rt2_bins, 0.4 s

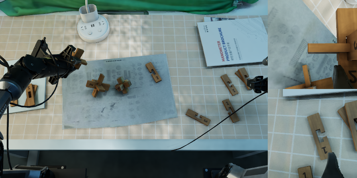R 323 -419 105, 47 20 -86, 12 -98 -16, 45. L 371 211 134, 52 -35 -78, 57 -54 62, 24. Camera -21 -4 855, 38 1 -92, 2 -100 0

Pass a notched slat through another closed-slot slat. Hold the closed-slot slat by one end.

0 139 111 101 106 120 152 141 128 139 102 103 154 153 255
